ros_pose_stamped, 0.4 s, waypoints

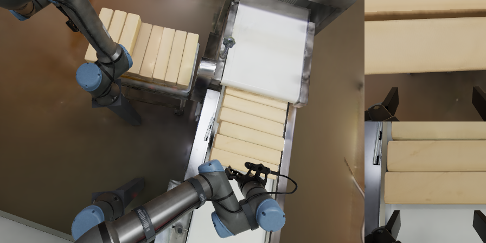R 634 -170 184, 13 32 -94, 94 -35 1, 87. L -99 716 37, 32 -11 -94, -34 -94 0, 88. Camera 343 -76 969, 7 19 -98, 99 -9 6
right_pose: {position: {x: 0.6336, y: -0.1698, z: 0.1845}, orientation: {x: -0.810, y: -0.560, z: -0.144, w: 0.096}}
right_gripper: {position: 0.0872}
left_pose: {position: {x: -0.0985, y: 0.7160, z: 0.0369}, orientation: {x: 0.971, y: -0.170, z: 0.168, w: 0.029}}
left_gripper: {position: 0.0876}

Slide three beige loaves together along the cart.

right_pose: {position: {x: 0.6168, y: -0.1389, z: 0.2037}, orientation: {x: -0.804, y: -0.569, z: -0.143, w: 0.093}}
right_gripper: {position: 0.0871}
left_pose: {position: {x: -0.0916, y: 0.7134, z: -0.0128}, orientation: {x: 0.970, y: -0.170, z: 0.168, w: 0.029}}
